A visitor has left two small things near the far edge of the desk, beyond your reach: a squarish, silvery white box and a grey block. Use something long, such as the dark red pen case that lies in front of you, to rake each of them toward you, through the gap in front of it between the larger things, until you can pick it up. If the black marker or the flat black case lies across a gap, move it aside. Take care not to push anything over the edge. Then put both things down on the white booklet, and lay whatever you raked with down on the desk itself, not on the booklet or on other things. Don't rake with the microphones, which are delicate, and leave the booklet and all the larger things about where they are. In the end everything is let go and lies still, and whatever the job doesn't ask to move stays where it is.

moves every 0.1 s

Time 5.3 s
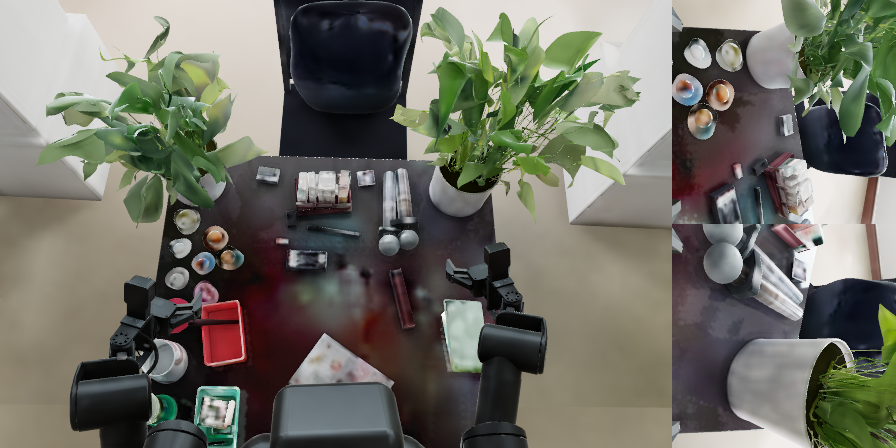C567 R576801358478556580596499527107e567769232 L415772331522558579596502472107e410761214

L515509509498507504460
L529517519496514509460
Re514497497 L542525527495520512460
Re519496496 L548528530495523514460
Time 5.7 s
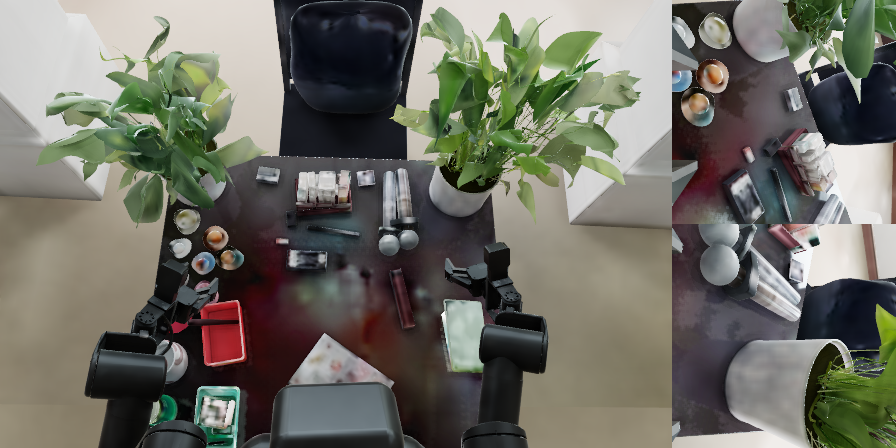C567 R576801358478555580596500526107e568769230 L427780339529565570587513452060e400758224

R491504485502500499460 L551530531494524514464
R477507472504501501460 L551529532494524515477
R464514457505503504462e488491445 L550528532494524515491
R460514451506503504482e491484438 L549528532494524515500
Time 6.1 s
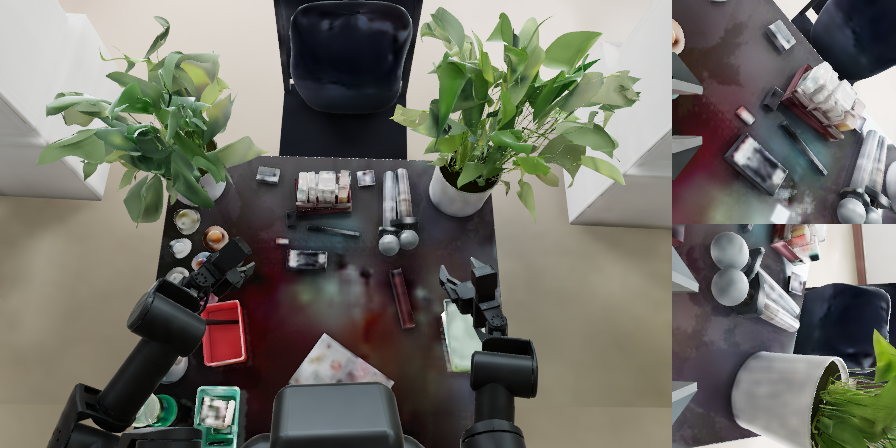C567 R567802347480549585597497524064e565766217 L448793351535578552562523425032e393752252

R457518446505502504494 L548527534495524515500
R457518447506503505500 L548527534495524515500
R458523449507504506500e493477455 L549528535497524515500
R460529451506504506500e502479467 L548528536498524514500
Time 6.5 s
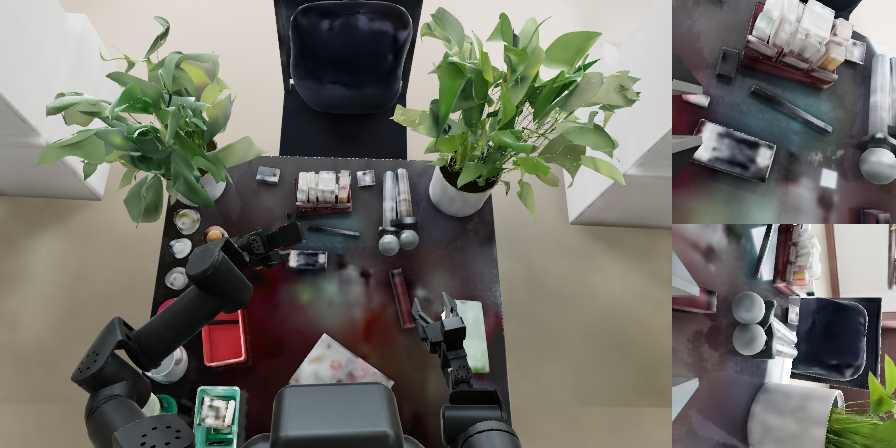C567 R550808329482536591598498520060e559759198 L468805364533587535526527408032e402747279

R467532459504502504500 L546530536499525513500
R476530470504502503500 L543530538501525512500
R490518484502503503500e514499501 L534526532501520509500
R499509494499503503500e525499503 L526520527502516507500
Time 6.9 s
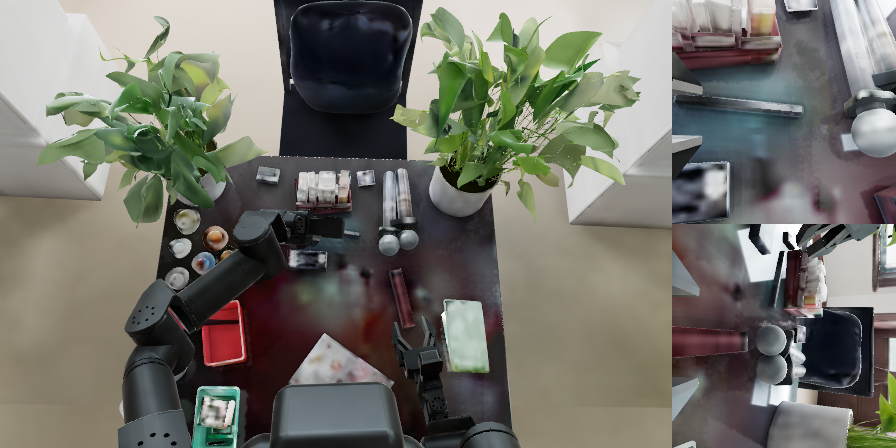C567 R541816319482531593598499519060e559757194 L486816377531591526491530405032e421743295

R504502499 L511511515501508504500
R503502499 L502503505
R505502499 L498501501
R506502499
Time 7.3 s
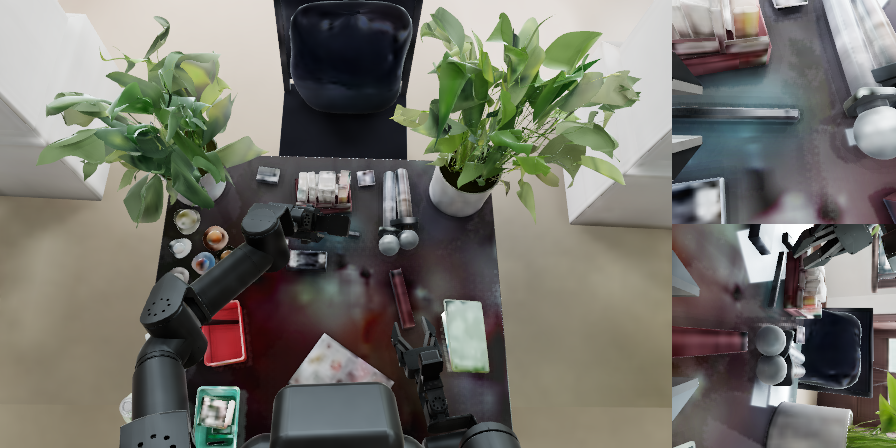C567 R541817319482531593598499519060e563757195 L487818380530592525486530406032e426741297

R504502499
R502501499
hold
hold
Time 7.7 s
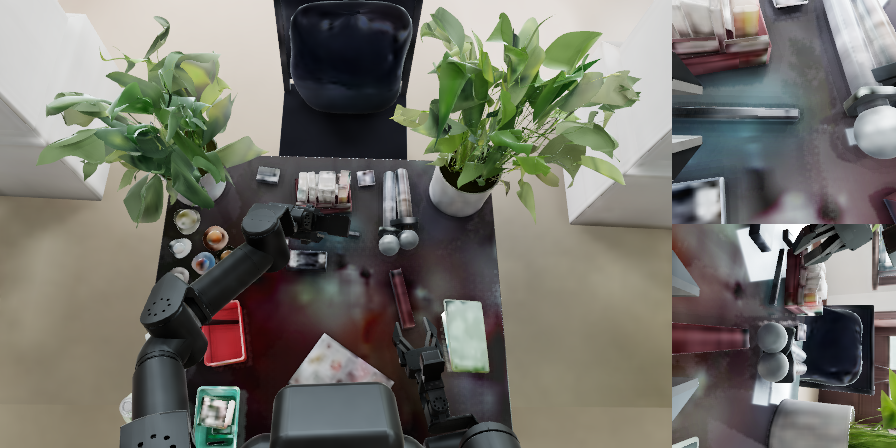C567 R542817319482531593598500519060e564757195 L487818380530592525486530406032e427741298

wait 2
R500509504 L504510503
R500518508 L507521506
R499519511e512511521 L507524505
R497517511e516510522 L504522505
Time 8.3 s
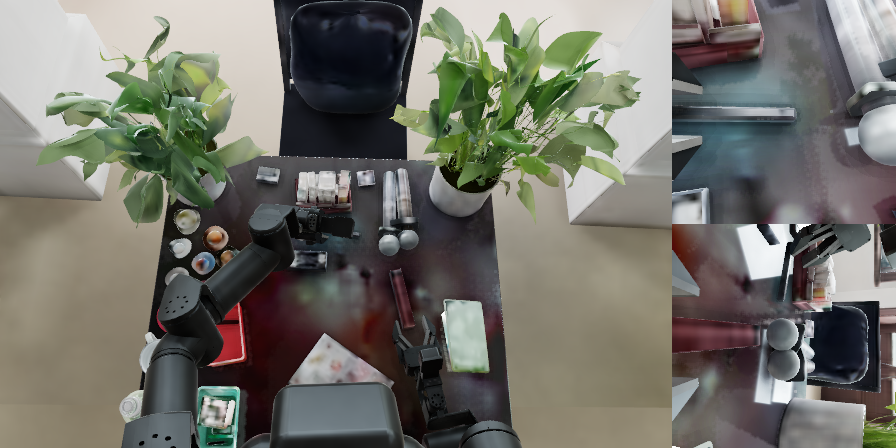C567 R542823321483531594598500518060e566759200 L490825382531592525486530406032e435742298

R497514509 L503517504
R497512508 L502512503
R499507505500501500460e512504513 L501507502500501501468
R498503503500501501460e516501511 L500504502500501501468
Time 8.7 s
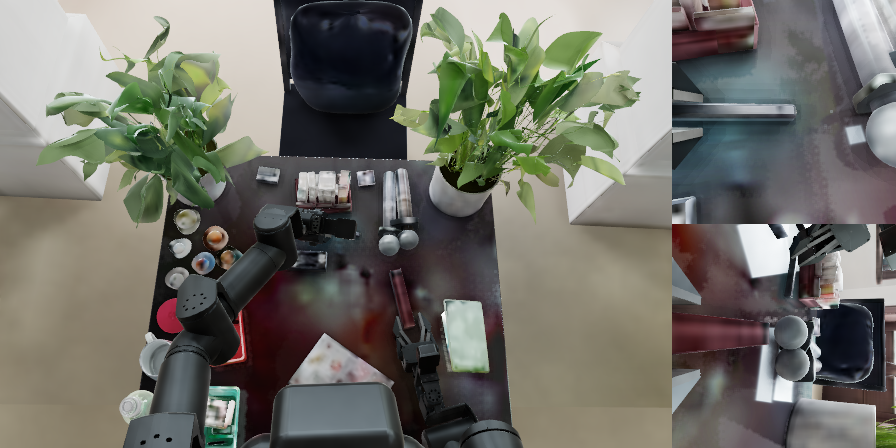C567 R542827324484531594599500517039e569762205 L492829383530592524485530406016e442741299

R497500501501499500460 L499501502501500500480
R498500501501499500470 L499501500501499500488
R500500501500500500471 L499502499500500500488
R500500501500500500471 L500501499500500500488
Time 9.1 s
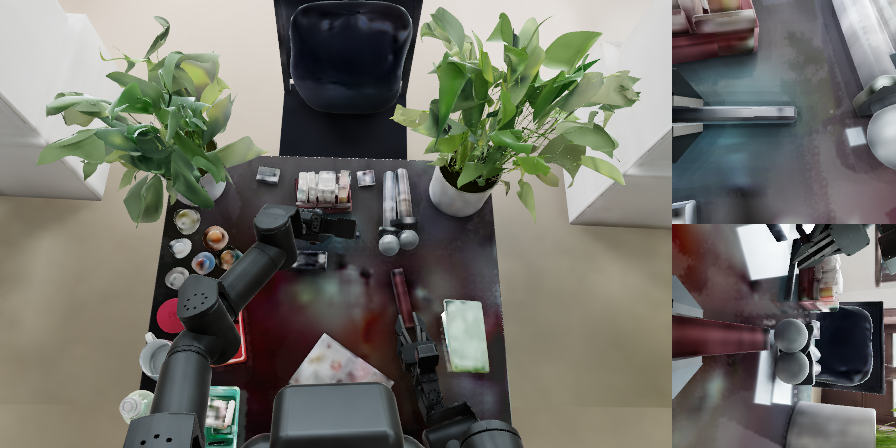C567 R541828324483531594598500518029e571762206 L492829383530592525485531406012e442741299

R500500501500500500471
hold
hold
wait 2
L493484494
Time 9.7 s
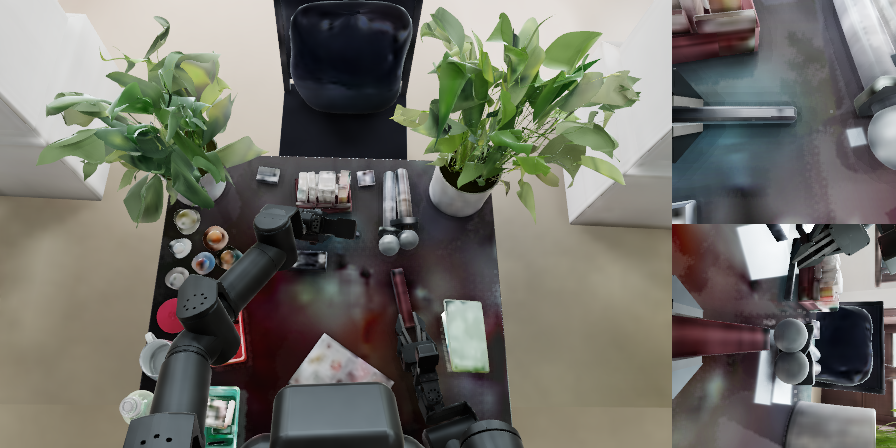C567 R542828324483531594598500518029e572761206 L491829382530592525485530406012e439741298

L486466489
R496481501495500499490 L472466478498499499490
R492462502491500498490e524485487 L462474467496498499490
R474451508489502498490e514493495 L451488460494496500490
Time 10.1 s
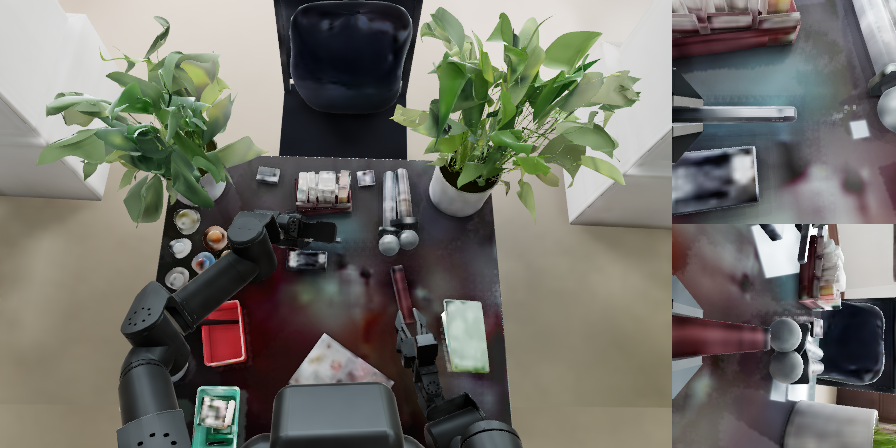C567 R540820325486542590599499516029e574760205 L476818372528594521488526404012e416742292

R456454513487504498490 L452493460494496500490
R447455525488505500490 L451497459494496500490
R446457534488507501490 L450496459494496500490
R463463551490506502490e456528567 L448502463494496500490
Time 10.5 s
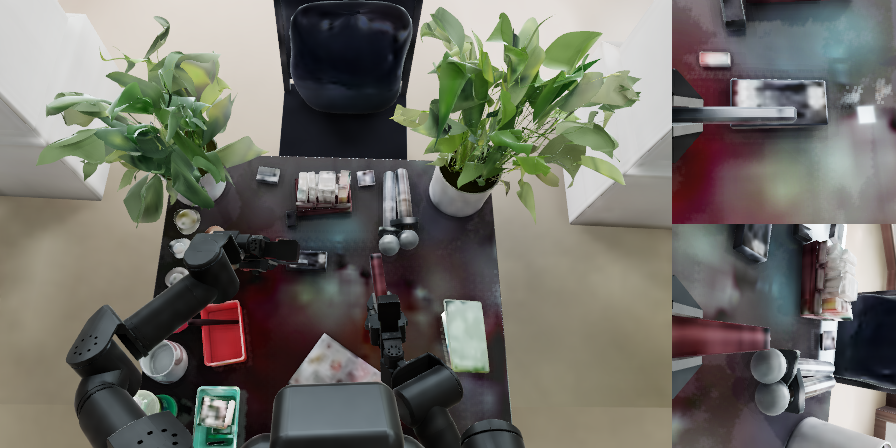C567 R522807334494561579600499508029e563766217 L455817356527595515494517402012e397741280

R477469564492504503490e464520581 L447508468494495500490
R495476572494504499490 L455515479495496500490
R495479571494503501490 L464518489497497500490
R497483560495503501490 L481512496
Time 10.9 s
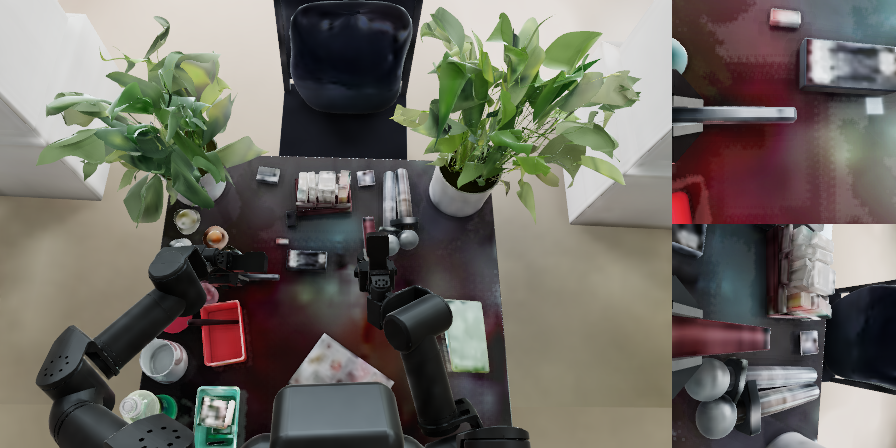C567 R520800359498570571600499504029e553770247 L438822349526596510499511401012e388739272

R499485550496503501490 L492504499
R497491527
R497493510
R495498499
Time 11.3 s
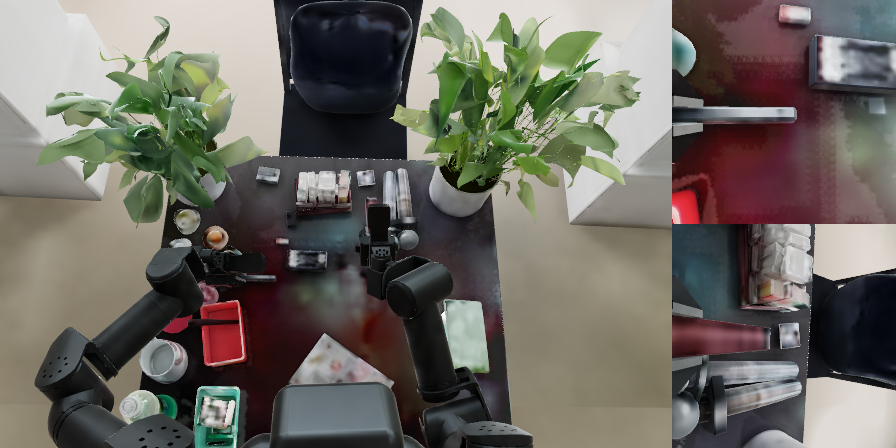C567 R521798369499572569600499502029e552768260 L437823348526596510499511401012e388738272

R495499499
R495498500
R495498500
R496499500
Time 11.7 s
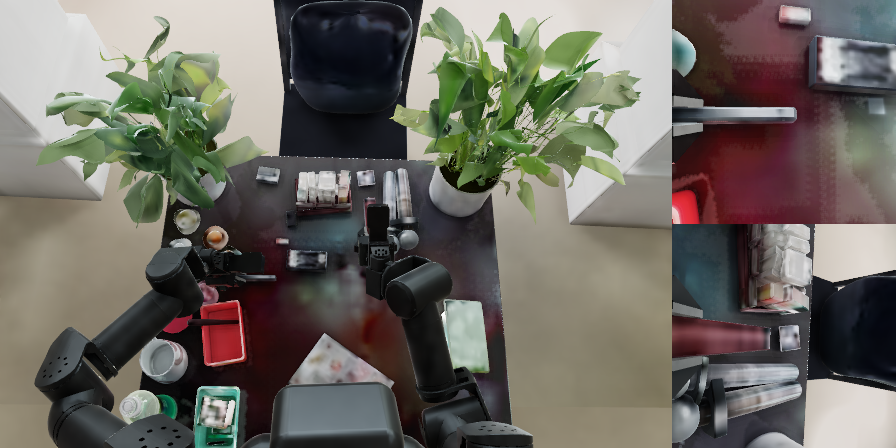C567 R520797369498572569600500502029e552767260 L437823348526596510499511401012e388739272

R498500500
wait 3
R499502516 L501506501
R498504532499500500490 L501513501
R498504549498500499490 L500516499
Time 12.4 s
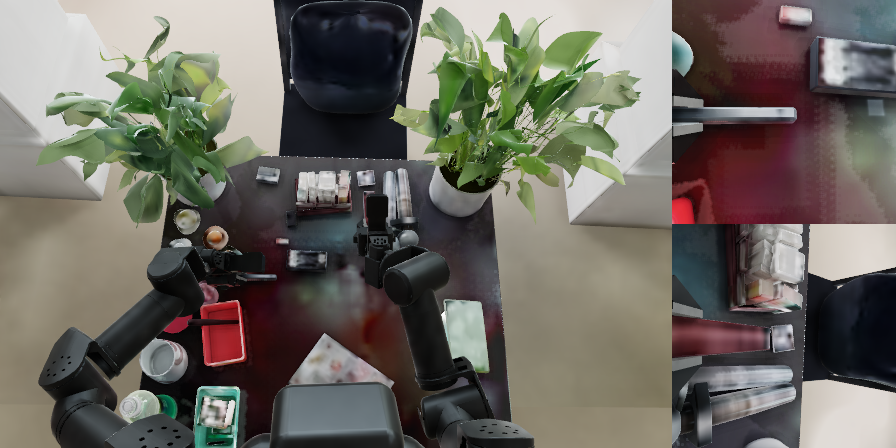C567 R519799377498573568600500502029e551764268 L438825349526596511499511401012e389740272

R497504557497500499490e503471556 L500517497
R498503560e501464558 L500511498499500500517
R505505561499501498490 L501506497499500500517
R510510554 L500502498500500500514
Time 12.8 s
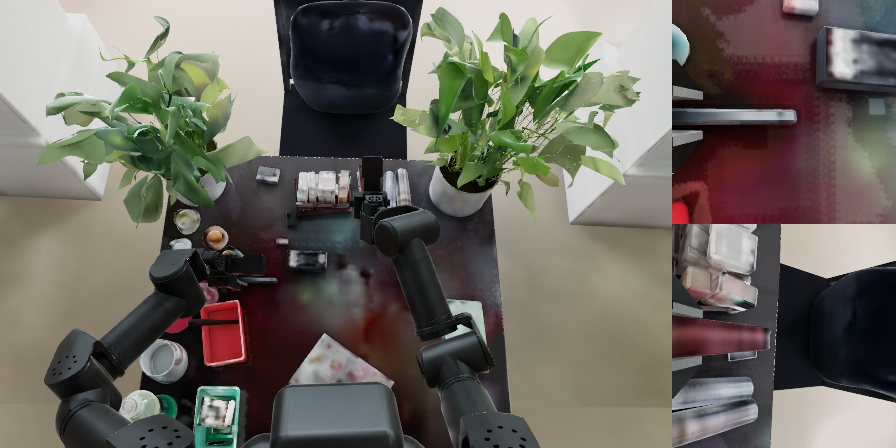C567 R518803400498575566600501501029e550751289 L437829349526596510500511401025e390741272

R504510548 L501502498
R500516526
R506518510500500497490
R503512491496499498490
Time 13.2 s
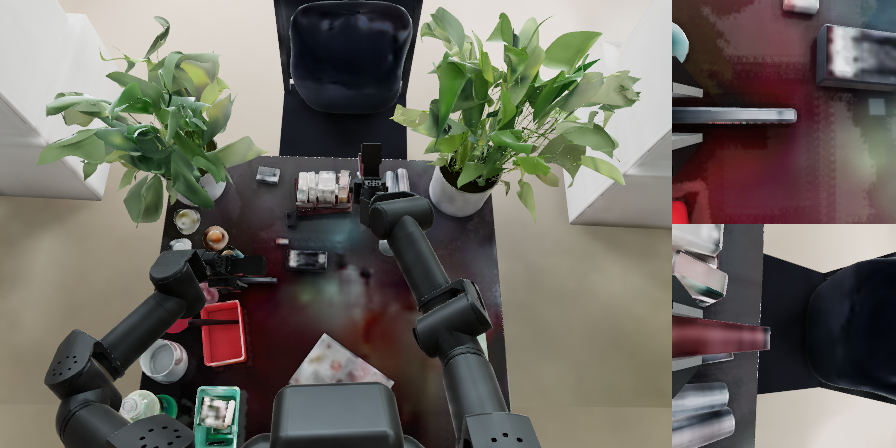C567 R517809409498576564600501501029e548738299 L437829349526596510500511401028e390741272

R504498483493499498490
R509493477493501499490
R513496471492502499490
R508499467494504500490e523518486
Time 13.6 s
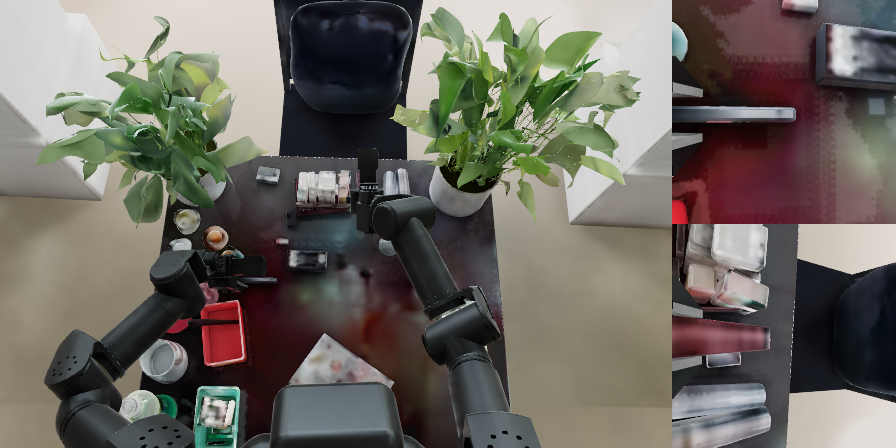C567 R516807398499583556600501500029e553743296 L438829349526596510500511401028e390741272

R506500469496507500490e520519483
R505504469498508498490
R501504468500509499490
R502504481500506500490
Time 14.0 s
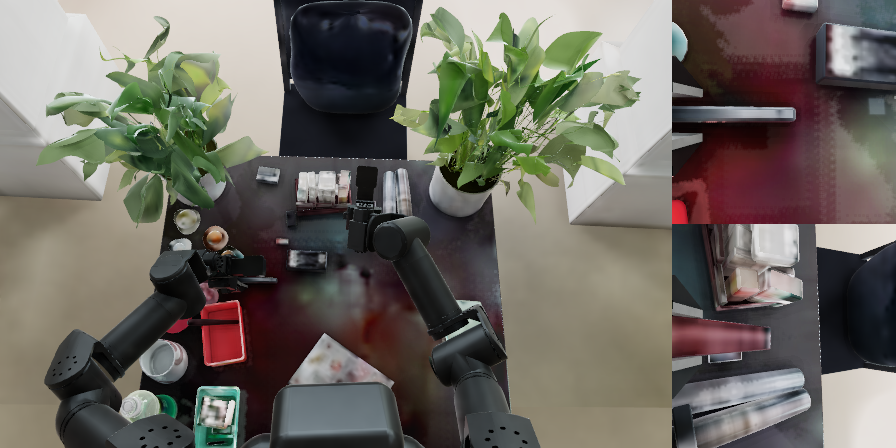C567 R515807386506584554599500489029e556751288 L438829349526596510500511401028e390741272

R501504493
R502500500
hold
hold
R499500495500507500490 L498481499499496498500
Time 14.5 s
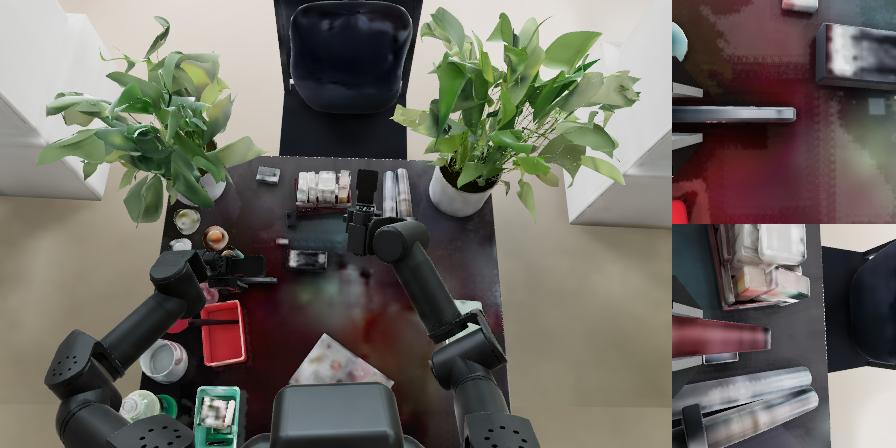C567 R516807385508584553599499486029e556753287 L438828348526596510501510401028e389741271

R497500490499513500490 L497462498498491495500
R490501481499509501490 L502454496500481490532
R491501478499504501490e507509488 L509456491502474485532
R493502476e514508489 L513466486504472484521
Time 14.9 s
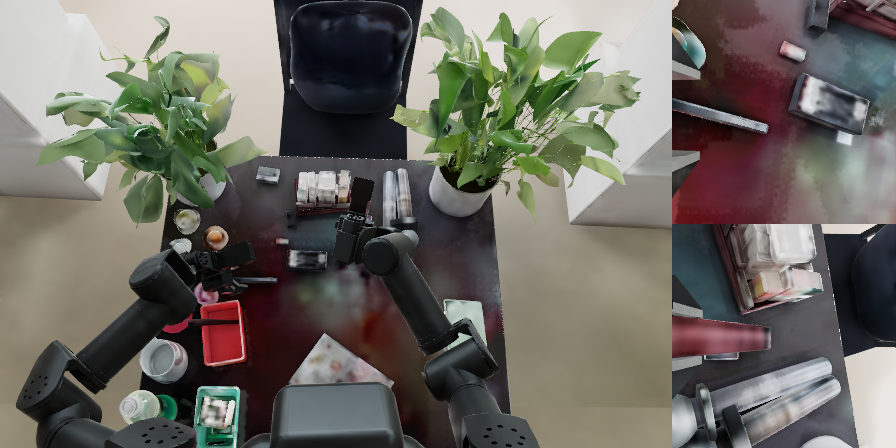C567 R512807377512585551597501475029e554756282 L440811346537590521532509406056e383738263

R502502478501501498490 L512474485505471485506
R503503476500500499490 L513481482506471485500
R502504474500497499490 L511484482507470486500
R505504472500494499490e526506486 L510488480507469488500
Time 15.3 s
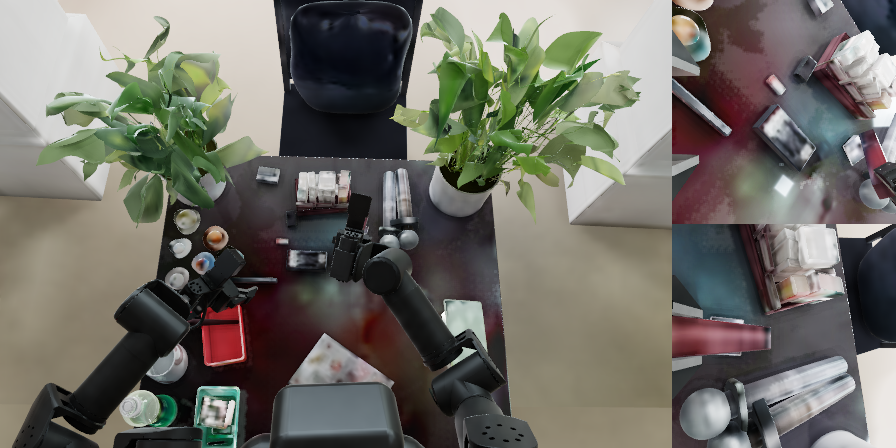C567 R510806368510585552597502477029e558760276 L444803341539578548571507430059e384745245

R506504469500492499490e531504487 L509490480508469490500
R507504470500493497490 L509492480510468491500
R504504468500495498490 L508494479510468492500
R503503468500496499490 L508496478510469492500
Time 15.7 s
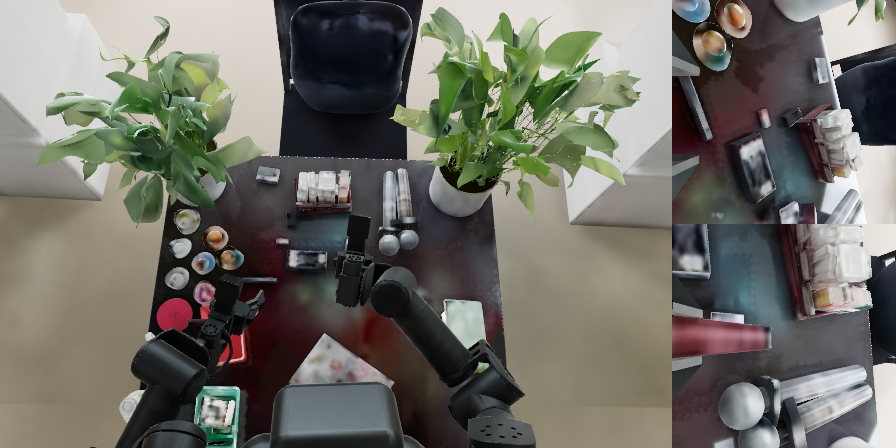C567 R510807355506585553599501486029e566763269 L447799334518565574596506472059e402758220

R504504468 L508497479510469493500
R504504481 L509501480508472494500
R505504493 L510502482507477495500
R507502500 L507503489503488497500
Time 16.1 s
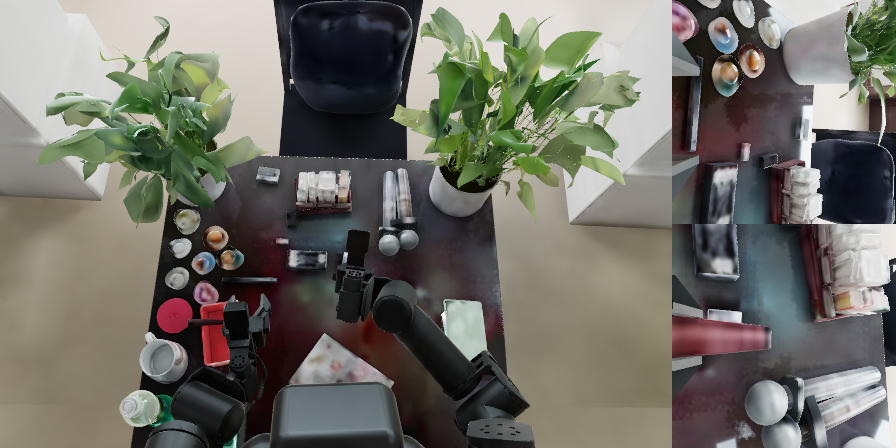C567 R509807349505585553599502487029e568764265 L448797328492554584600501509059e421761204

R506502500e507497503 L506505494499497498500e502499498
R506502500e507497503 Le495500503
R506501501
R503501501
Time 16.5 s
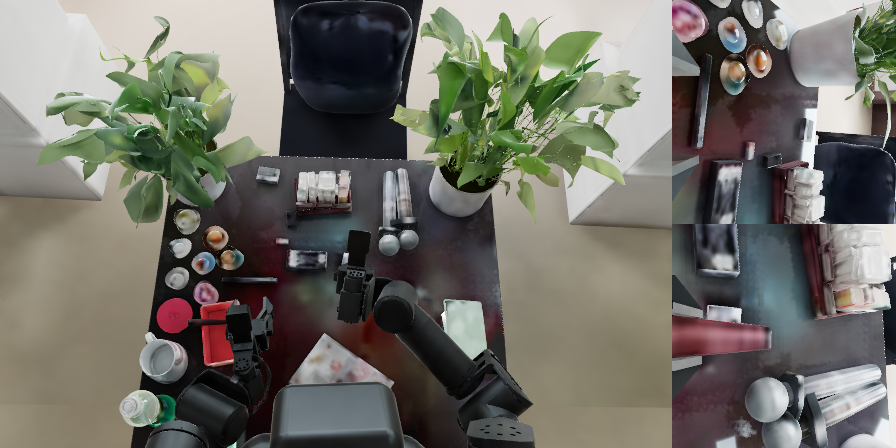C567 R510807349506585553599501487029e570764265 L449798327491554584599500511059e422761203

R503500501
R502500501
hold
hold
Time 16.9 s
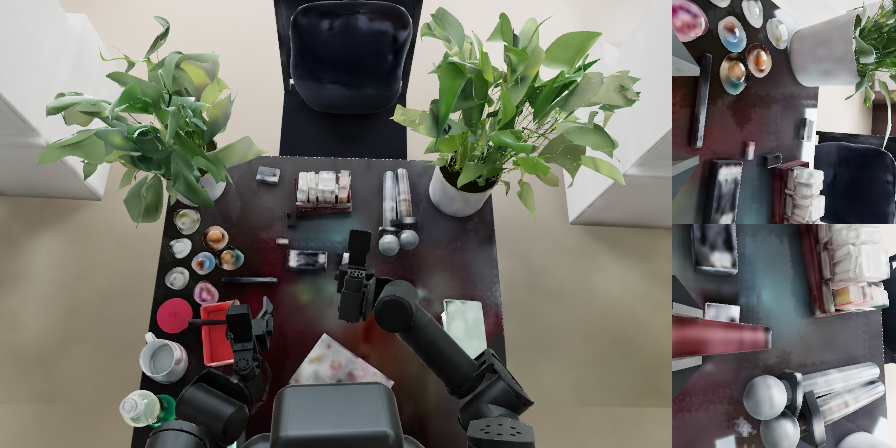C567 R511807349507585553599500487029e570764265 L449798327491554584599500510059e422761203

hold
hold
R497489488506498499490
R494477476512497499490
R480490456515492500490
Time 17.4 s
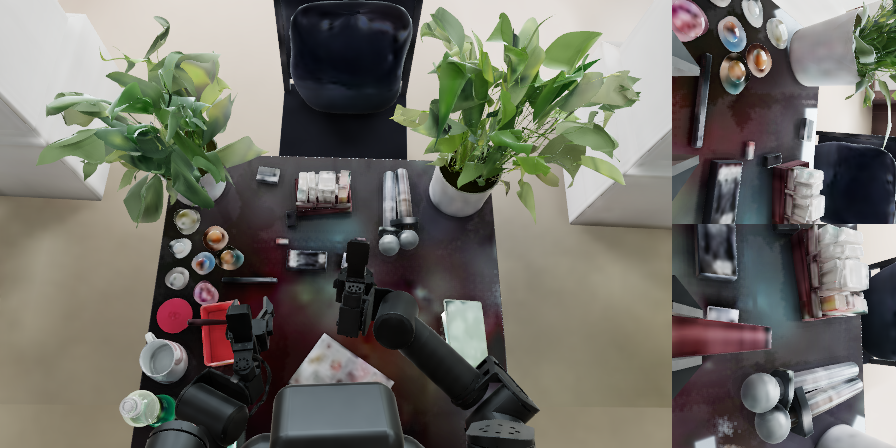C567 R509801344507577564599500490029e573765259 L449798327491554584599500510059e421761204

R471506446517488500490
R460523444517485501490
R456530452518484502490e499507459
R454538461518484502490e488507467
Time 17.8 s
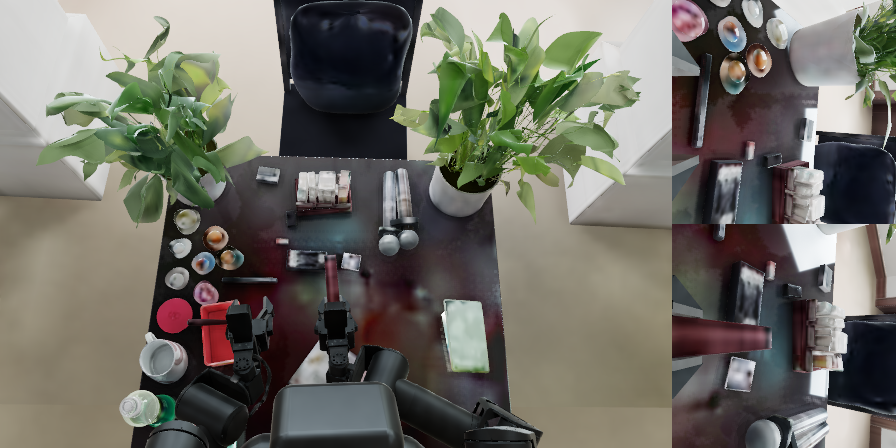C567 R494809327491554584599501510029e575767245 L449798327491554584599500510059e421761204

R452542467517484502490
R458538477514488503490
R469535485511492503490
R480527493507496502490
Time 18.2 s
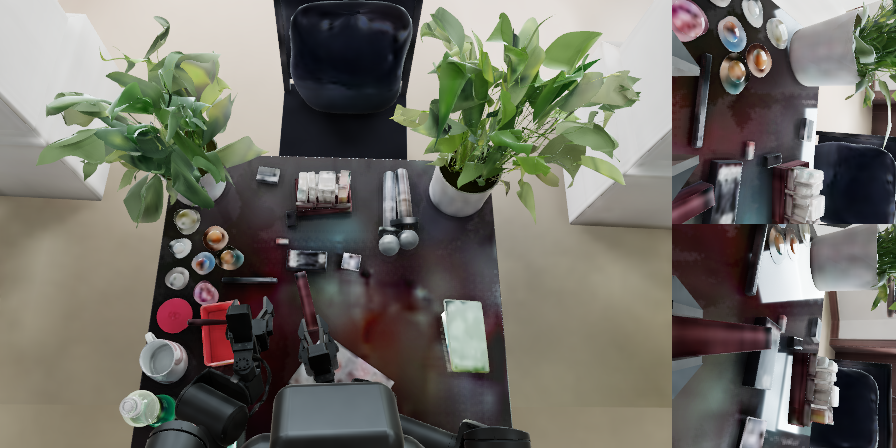C567 R482824320477536591597499525029e567769240 L449798327491554584599500510059e421761204

R486520497503499501490
R490508500502500501526
R491501500500500501525
R493499499500499501522
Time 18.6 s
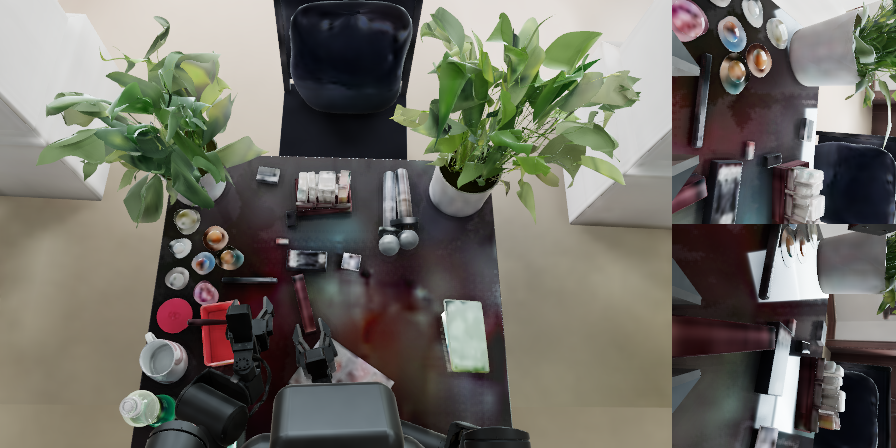C567 R481828320477534591597498525050e562770240 L449798327491554584599500510059e421761204

R492496499500499502506
R493496499
R493496500
R494497500
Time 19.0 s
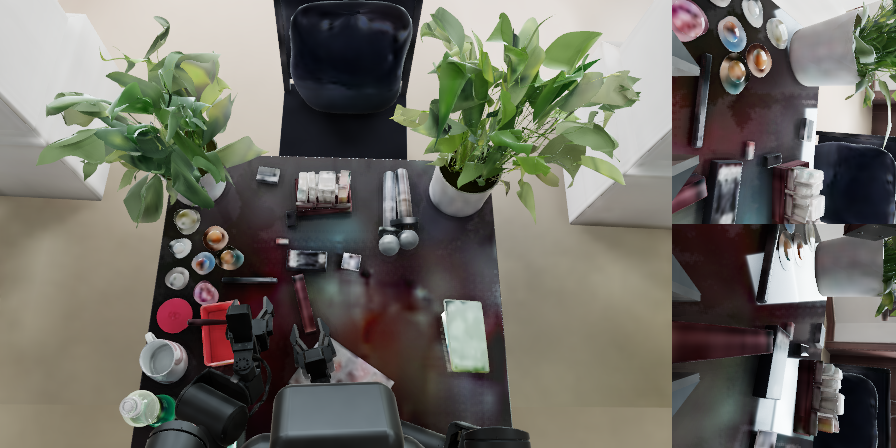C567 R479828320476534591597499526053e562770240 L449798327491554584599500510059e421761204

R496498500
R498499500
hold
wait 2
R501483501493501498500
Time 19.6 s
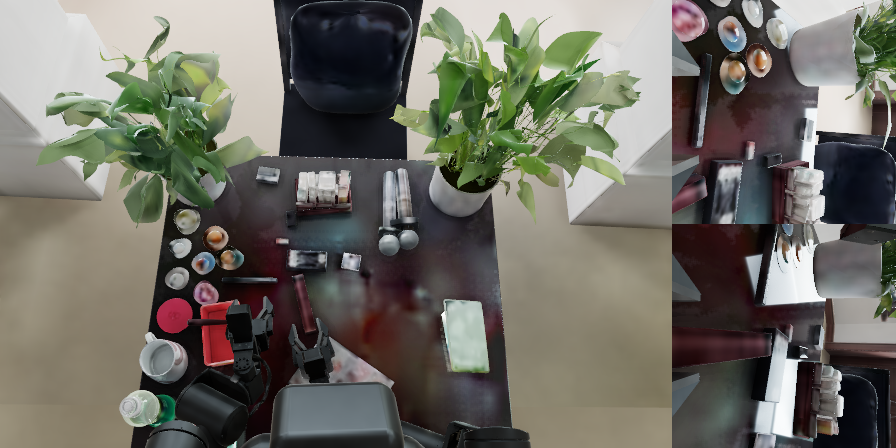C567 R478827320476536590597500526053e562770241 L449798327491554584599500510059e421761204

R502466502487501496500
R517467519484506498517
R529480534481511498517 Le488499505
R536488544480514497511 Le487499505
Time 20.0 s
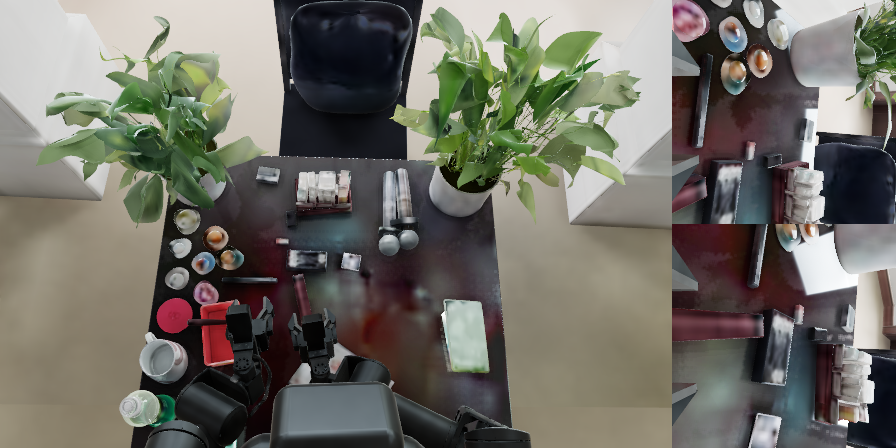C567 R484818326486561578599503516069e566769245 L449798327491554583599500511059e420761204

R536491548481515497500
R532491549481516498500 L514508495503499501500
R533493548481516498500 L527517489506497501500
R533498546480515499500 L544530480507496500500
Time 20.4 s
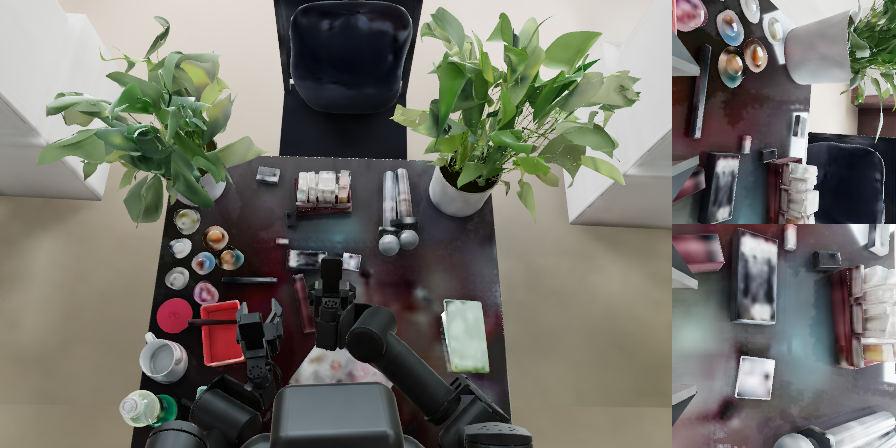C567 R497817343502583556600501494070e560768258 L456801326487547587599501514059e423761203

R532503544479513500500 L549533478508495501500e520506501
R527507537482510501500e493482546 L552536477508495501500e522510511
R523508530486508501500e501480542 L550533481509495501500
R517506517493505499500 L542529486506495501500
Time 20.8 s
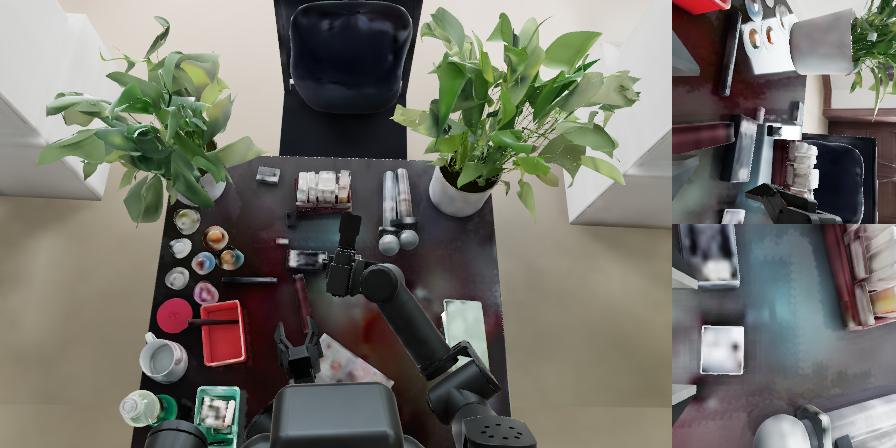C567 R504819355505594534598502482070e555762273 L475813318479534592598500522059e434764206

R513503508498502498500 L532525490505496501500e518512525
R508503501 L514513495503498501500e502508519
R507502501e509497504 L502507498
R507502501e509498503 L495502499
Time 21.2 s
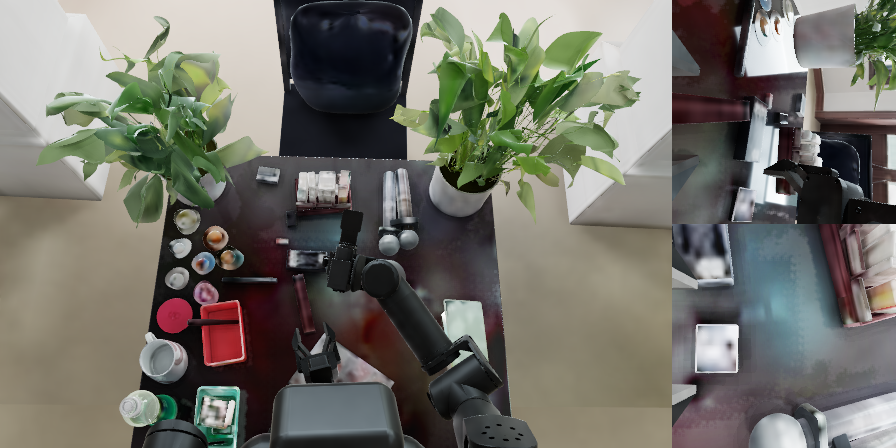C567 R505819356505594533598502481070e556761275 L482817316478530593597500523059e439767211

R511503502 L495502499
R506502501 L495502499
R504502500 L494502499
R503501500 L496502499
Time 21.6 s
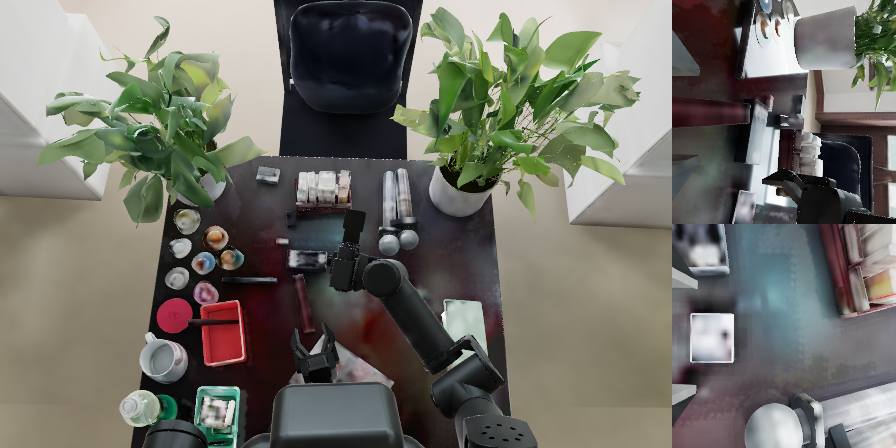C567 R507820356506594533598500481070e557761276 L482817316477530592597500524059e439767211

L498501499
hold
hold
hold
R501509503 L499509505
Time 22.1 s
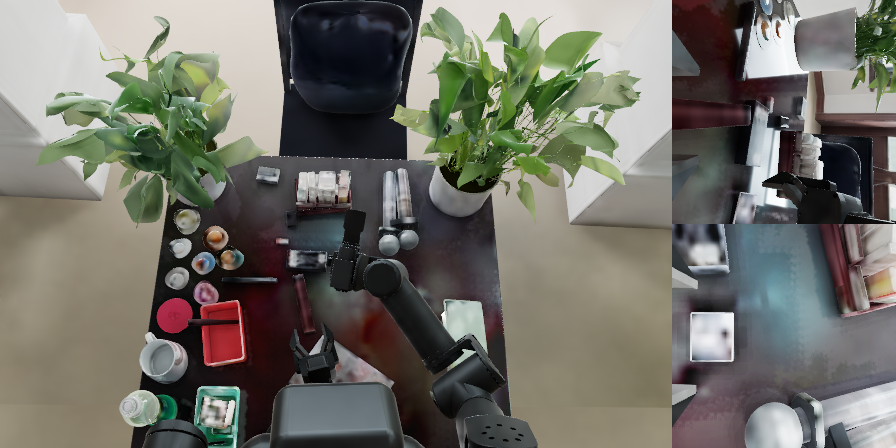C567 R507820356506594533598500481070e557760276 L481818316477531592597500524059e438767212

R501518507 L498517511
R501520507 L498518513500501500500e494508524
R499517507 L498516512e490507526
R495514505e501493511 L499513511
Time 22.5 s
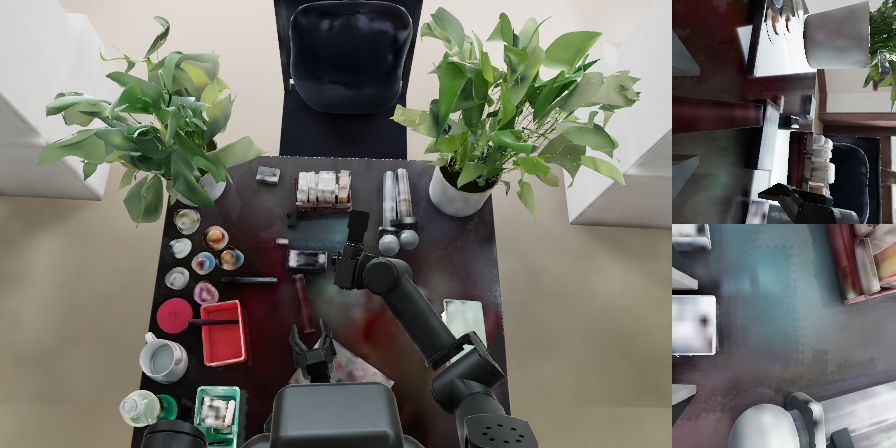C567 R509828359507594533598500480070e557759278 L480825321477531592597500524059e437770219

R492511504e501492511 L500511509
R500507504501499499460 L500507504500500500460
R502503502500500499460 L500502502500500500460e491502514
R500501500500500500460 L501501501500500500460e489502512
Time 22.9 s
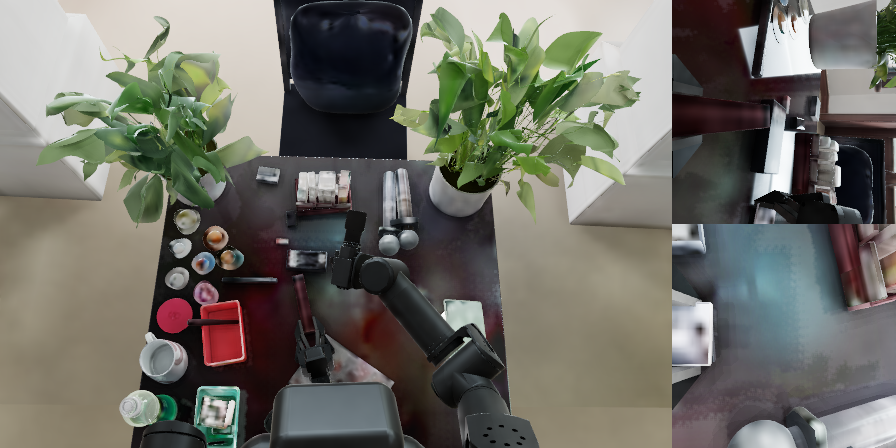C567 R508831360507594533598500481043e557757281 L480828322477531592597500524029e437771223

R499500500500500500460 L502498502501502500470
R499500499500500500460 L502499500500501500471
R499500499500500500460 L500499500500500500471
hold
